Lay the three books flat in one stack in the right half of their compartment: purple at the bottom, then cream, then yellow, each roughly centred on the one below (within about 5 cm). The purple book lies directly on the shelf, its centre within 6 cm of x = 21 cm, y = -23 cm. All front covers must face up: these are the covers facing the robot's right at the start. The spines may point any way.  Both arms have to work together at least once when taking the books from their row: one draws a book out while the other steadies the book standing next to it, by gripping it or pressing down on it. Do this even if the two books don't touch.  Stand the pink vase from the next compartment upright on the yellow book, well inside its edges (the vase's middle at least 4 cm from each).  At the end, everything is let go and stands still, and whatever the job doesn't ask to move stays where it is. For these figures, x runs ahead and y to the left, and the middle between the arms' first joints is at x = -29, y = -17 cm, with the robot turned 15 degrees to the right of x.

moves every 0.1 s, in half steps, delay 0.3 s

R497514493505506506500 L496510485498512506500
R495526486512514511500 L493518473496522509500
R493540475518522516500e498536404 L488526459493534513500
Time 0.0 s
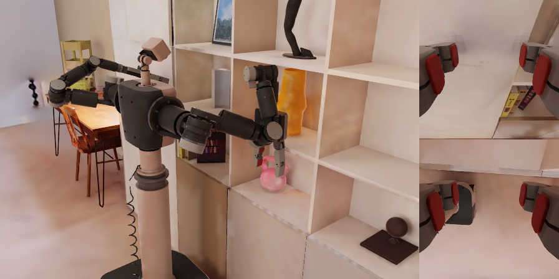C519 R565663610501600501560500420105e559611577 L432602795577534553557500418105e314594702

R492550470522528521500e490544381 L485534445492546519500
R493560458522534524500 L484538437489552522500
R489568457526536526500 L484542434489554522500
R487570456526536529500 L484546434489554522500
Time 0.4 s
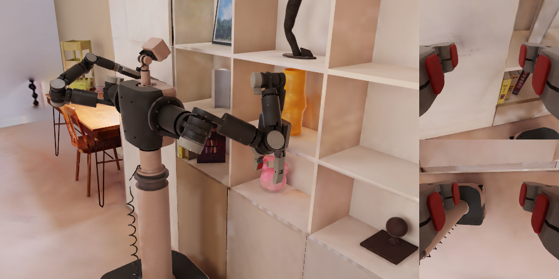C519 R563669607493599512550514414106e558617565 L430607787583543536539502408106e311593711

R487570456528536530500 L482548433488554523500
R486572458528536530500e424578448 L485560432485556517500
R484572457528538530500e427568462 L489572433483558510500
R483570458528538530500 L495592439478554499500
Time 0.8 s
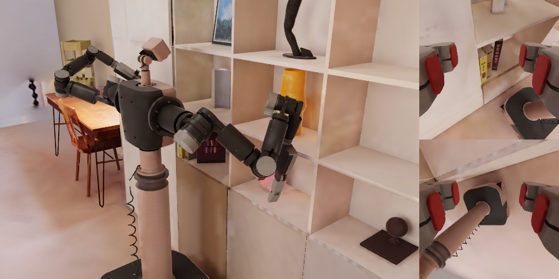C519 R561682599480592535523539411106e548633546 L426616772581559498499498400106e311586732

R481570464528538530500 L499608443474552488500
R477570471525540530500 L505620452469544475500
R473568476522540531500 L510626463463536469500
R467564484519540531500 L515632469461524465500
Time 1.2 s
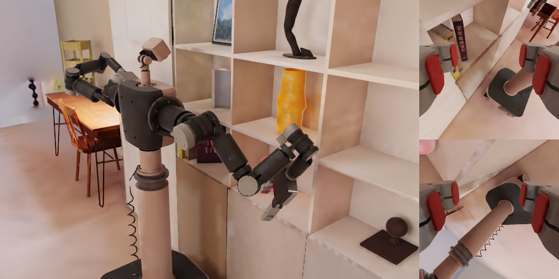C519 R559696590475577559491559420106e534646538 L423634758569559458458486410106e317588755

R464562491518542530500 L521634468464516464500
R460560501515544531500 L537628460472492470500
R458558507514544532500 L551618450482474474500
R455554514511544533500 L550580452492456487500
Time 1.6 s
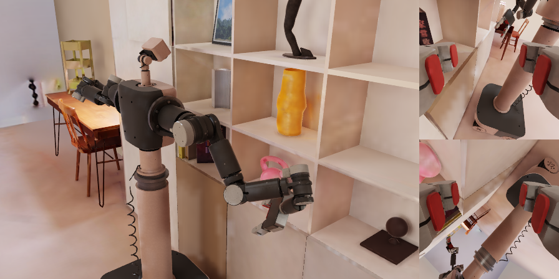C519 R555709586482561577456565438106e522653535 L426658751567526431433483428106e329604774

R450552521507544532500 L551546453501444498500
R450550525505544531500e402538540 L550520462505438504500
R448550527507544532500e403530546 L547516462504438505500
R448550527507542532500 L547516462504440505500
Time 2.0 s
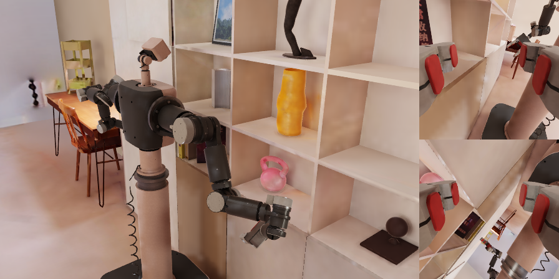C519 R547721588496551586426556464106e508661539 L438678742585508447448489415106e337615781

R450548528507544532500 L549520456504440508500
R448548527507544532500 L551522453504436508500
R447548528507544532500 L553524447504434508500e570732366
R454542526504538528500 L549522446501440508500e574704316
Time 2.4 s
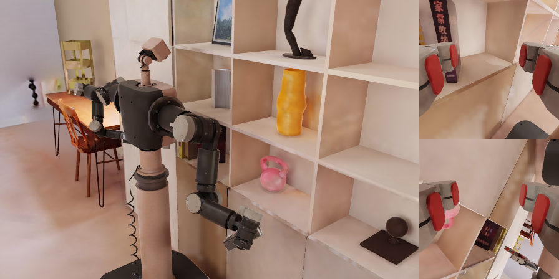C519 R539731593514548586408538493106e489667549 L450679736599509489490496401106e336622776

R459536522504532525500 L545516451499448504500e574642302
R467528518503526520500 L537506463502462501500
R472522514504520515500 L529502474502470501500
R483512510503510510500 L516502485500484500500
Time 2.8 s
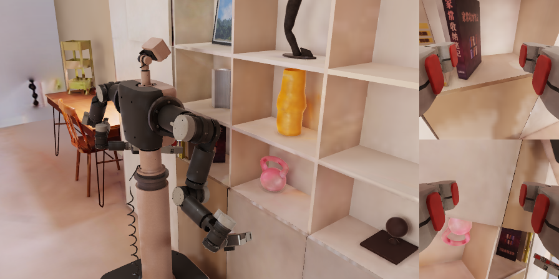C519 R530740598529550582404519522106e476668563 L460683729594512533533502406106e349658754

R489504505 L504500491
R493502503 L499502494
R493502503 L499504494
R493502503 L501504496
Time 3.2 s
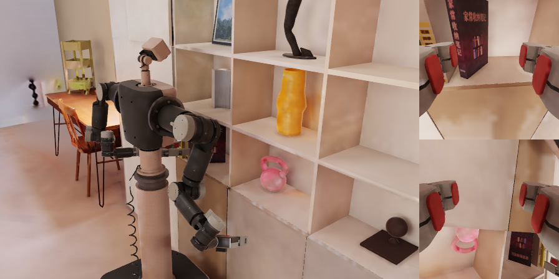C519 R527744600534551579406511533106e472667569 L465683725586511550550502413106e359668731

R496502502 L501502496
R497500500
hold
hold
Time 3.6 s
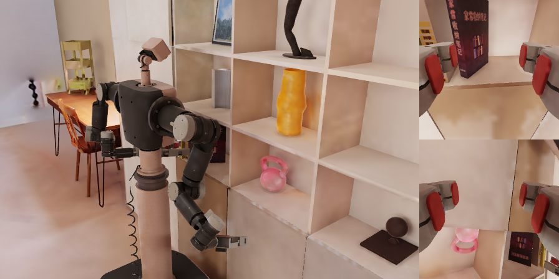C519 R527744600534551579406510533106e472667569 L465683725586511550550502413106e359668731

R501502498e502500504
R505506496496502499500e508502513
R510510493493506500500e514502528
R513514492491508499500e524504535
R513516492490510500500e533504543
R508516499491514506500e540500554
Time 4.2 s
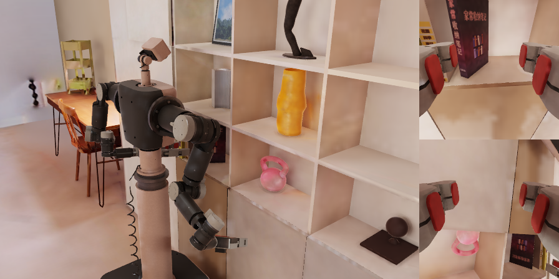C519 R527745598535553577407510535106e473667571 L465683725586512550550502413106e359668731

R501516508494516508500e547496561
R492512524496518512500e551492566
R482504546501520516500e556484573
R470494572508520520500e558476574
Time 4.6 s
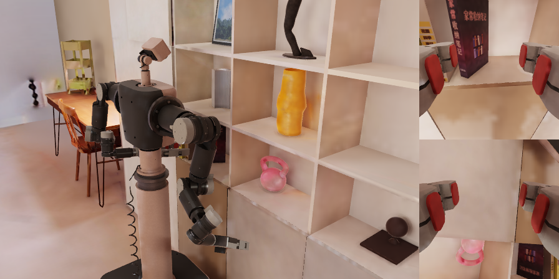C519 R528749597539560570410511542106e480667581 L465683725586512550550502413106e359668731

R461480598515520523500e558468574
R454464625521518525500e557462571
R452444645527516527500e556454570
R452422658533514526500e552448565
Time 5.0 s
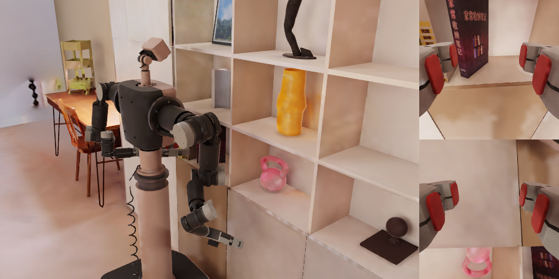C519 R522750608541564565416498554106e491663596 L465683725586512550550502413106e359668731

R456404663536512526500e548446557
R462388658537510524500e544444552
R472380645536506521500e537446544
R477384624533504519500e529450536
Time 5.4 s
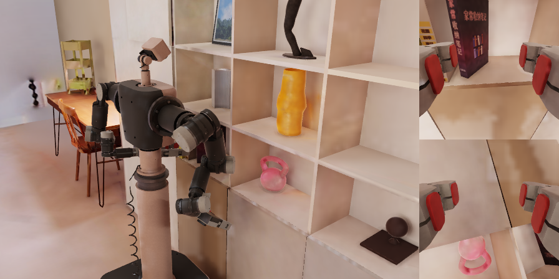C519 R511737639536557574426469560106e502654610 L465683725586512550550502413106e359668731

R482396600528504513500e522460528
R488418571521504508500e514470518
R495450541513502507500e510482510
R499482514e506492505
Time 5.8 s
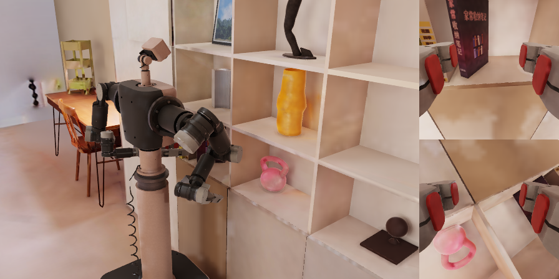C519 R504714667532543585435445552106e509644618 L465683725586512550550502413106e359668731

R502496504
hold
hold
hold
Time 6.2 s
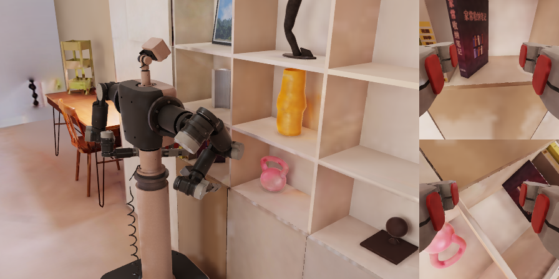C519 R502705675531537588438438548106e511640621 L465683725586512550550502413106e359668731

L520514492499502502500
L541528485499504504500
R491480513503496507500 L565540478499504504500
R482462529505494514500 L584554472496504505500
R470438548508490523500 L597558472495504506500
R461422561509488531500 L603560471495504506500
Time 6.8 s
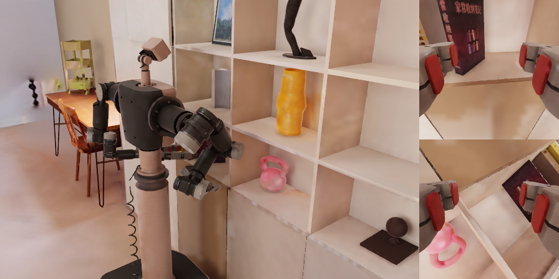C519 R502704676530537588438437548106e511638622 L470689722587515548548504412106e363669729

R457410570511486533500 L604550496496504505500
R453402575513484537500 L604538521
R454398578513484537500e554376494 L599522547e551494515
R458396578513484534500e552382479 L594512561
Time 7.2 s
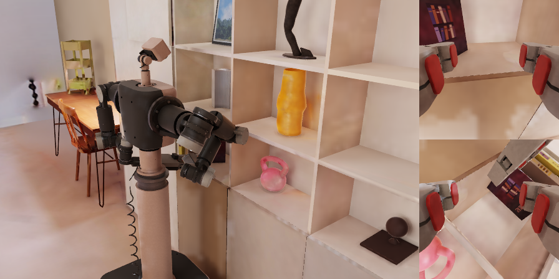C519 R495691686516537592449424540106e517623626 L491702716588520544544503410106e377670725

R460396579513486537500 L592510571
R457396580514486535500 L593508570
R456400584514488532500 L590506567
R458404588512490531500 L585506564
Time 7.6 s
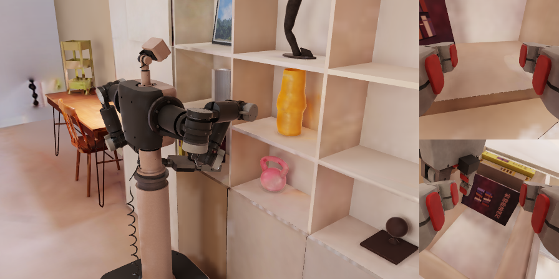C519 R483671702495531595470409528106e526598626 L511707726588521543543503410106e389668728

R459414594511494525500 L554504559500496500500
R462424596510498520500 L523500554500492500500
R460438602506502512500 L499500549500488500500
R465448610504506505500 L484500545500486500500
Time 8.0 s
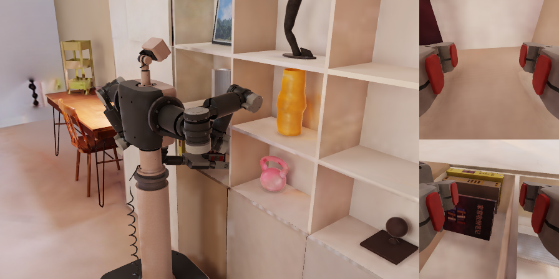C519 R473651720481519596492402518106e529583621 L529709739587521544544503410106e399665733

R467456607502508504500 L480500545500486500500
R474462604503510502500 L480500545500486500500
R487476589502506501500e472526524 L480500545500486500500
R498486575502502501500e493534517 L480500545500486500500
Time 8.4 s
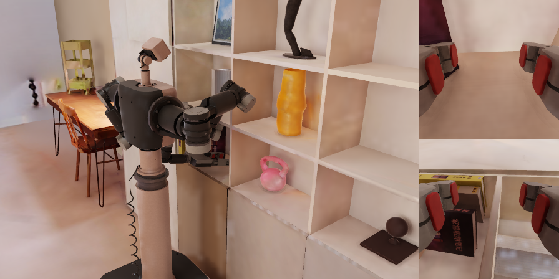C519 R466639743482514597500401514106e523581625 L529709749584521551551503414106e401664733

R516494571 L479500546500484500500
R520498568 L480500545500484500500
R525498568 L480498545500486500500
R524498566 L480500545498486499500
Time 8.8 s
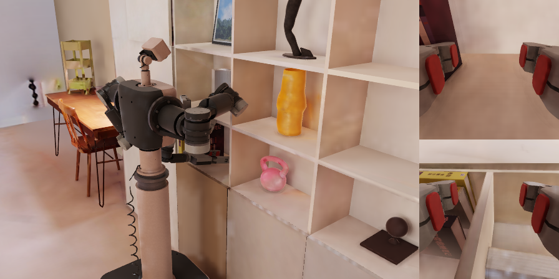C519 R465635761486513598501401513106e517585629 L524709759578521560560503420106e402664732

R516504549e500546510 L481500540498488499500
R510510530e503544507 L481500536500490500500
R507520515 L482500532
R500524503 L484498525
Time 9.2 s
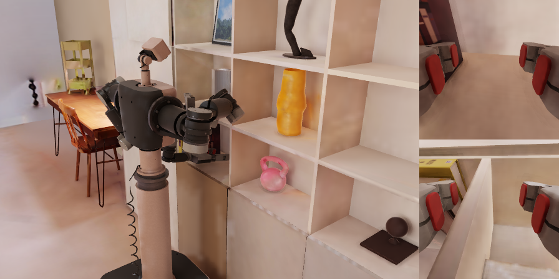C519 R470635775486512598501401513106e515591632 L520709768571521567568503427106e403664731

R500516500 L472500502
R500506500 L458502479
L450502466
Re506514499 L447502464
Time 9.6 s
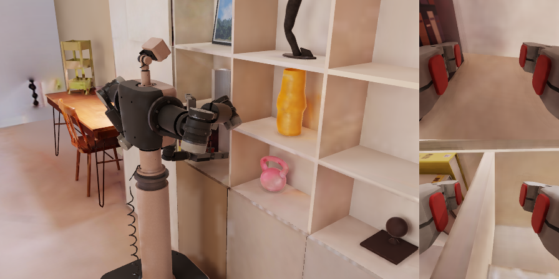C519 R471637778486512598502401512104e516598632 L517708772569521569571502429104e401664733

Re508516499 L445502463
L445504463
L451502459499502502500
L456500456
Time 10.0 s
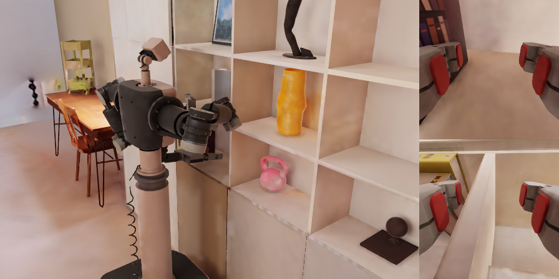C519 R470637778486511598502401512104e516599632 L507708766569520569571502429102e394667732

L467490447497508500500
L477480436496512502500
L449464438498510503500
Re506514499 L417452440498508503500
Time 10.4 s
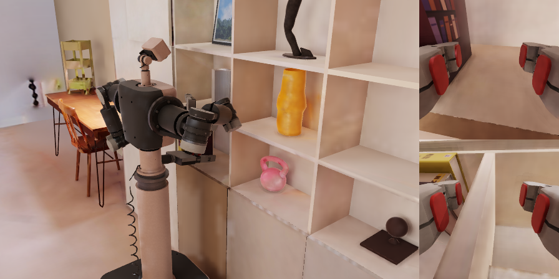C519 R470637778486511598502401512104e517600632 L497708757570521568569503428105e387669730

Re507516497 L404448438498506503500
L403446437496506502500e422500478
L399448462496508502500e408492500
L392452489498508503500
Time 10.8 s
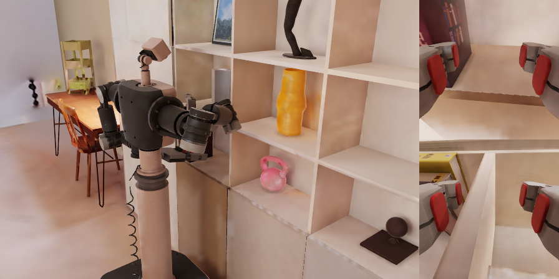C519 R470637778486511598502401512104e517601632 L484699745574524564565503424106e376670730

L407470536499508502500
L424486574499508502500
L447490570
L465494549500504500500e397436529
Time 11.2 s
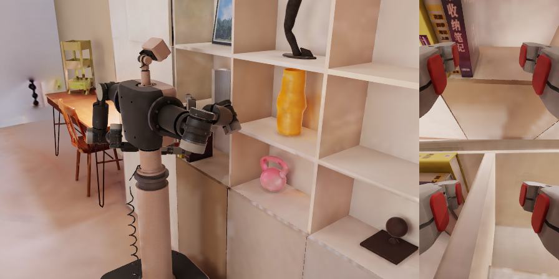C519 R470637778486511598501401512104e518601632 L462688739577526559560503420106e358667732

Re504514498 L482498524e422454503
Re504512498 L486506512
hold
hold
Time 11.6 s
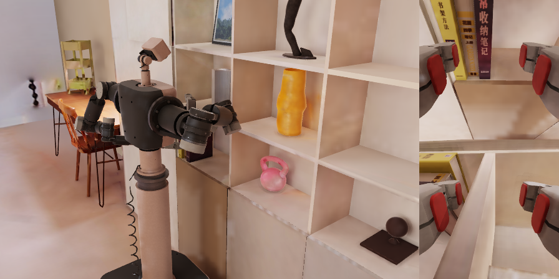C519 R470637778486511598502401512104e518602632 L453685751579526556557502418106e341658745

hold
L519514491
L538526481501496498500
L564540470502494497500
L582554458504494495500e581550425
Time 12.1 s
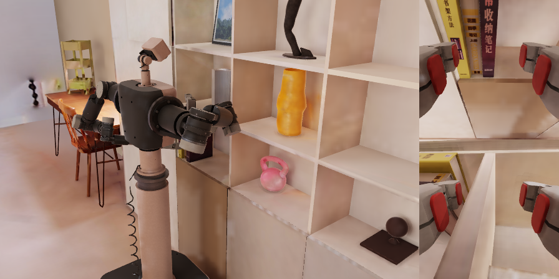C519 R470637778486511598502401512104e518603632 L452687752579526556557503418106e340657743

L597558462504492495500e594542422
L603562466504492495500
L605542502502494497500
L602526537501494498500
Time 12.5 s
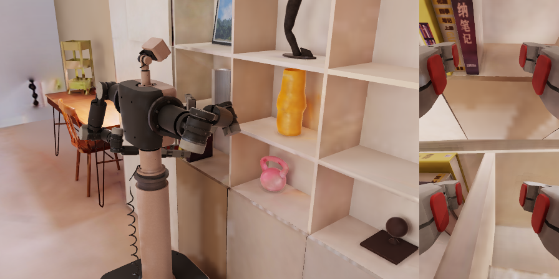C519 R470637778486511598502401512104e518603632 L466697745577524560561503421106e354666733

L597514560501494498500
L595510566501496498500
L588510566
L583508560500496500500
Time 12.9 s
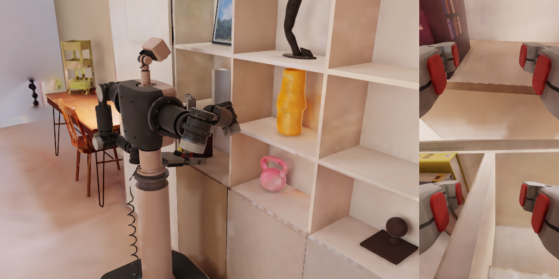C519 R470637778486511598502401512104e518603632 L488706747574522563564503423106e373670726

L557504551500494500500
L535502540500494497500
L507502532500494500500
L491500526500492500500
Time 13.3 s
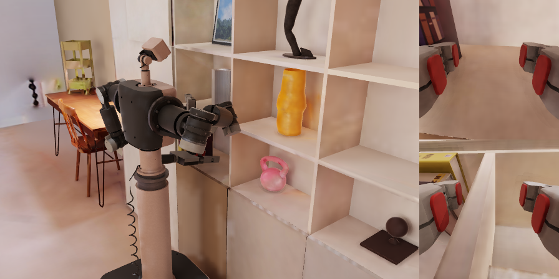C519 R470637778486511598502401512104e518603632 L505708760573521565566503425106e386669729

L481500516500494500500
L474500508500496500500
L463500490
L452500470
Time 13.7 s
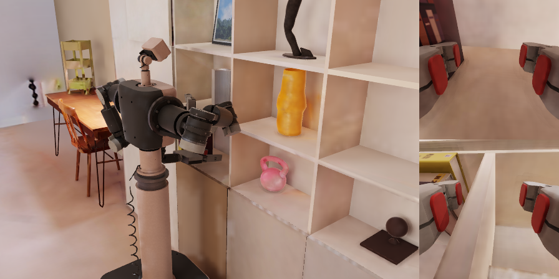C519 R470637778486511598502401512104e518603632 L507709765570521568569502428105e389668729

L449502461500500500505
L451502459500500500505
L467494447498506503505
L484484437495512504500
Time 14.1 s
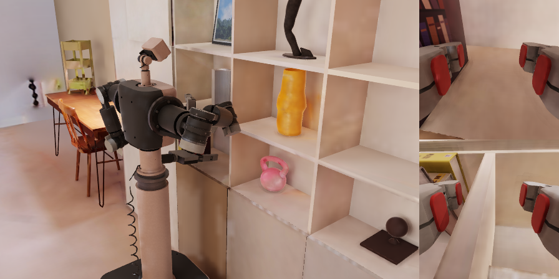C519 R470637778486511598502401512104e518603632 L500708761570520569570502429100e385669728

L457464439496510502500
L423450442499506502500
L407448440498506503500
L406446439496508502500
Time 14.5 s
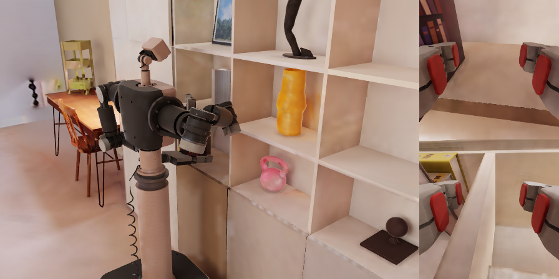C519 R470637778486511598501401512104e518603632 L492705751572523566567503426106e377670726

L400446464496508502500
L395450488498508503500
L410468536498508503500
L426484572499508502500e399444592
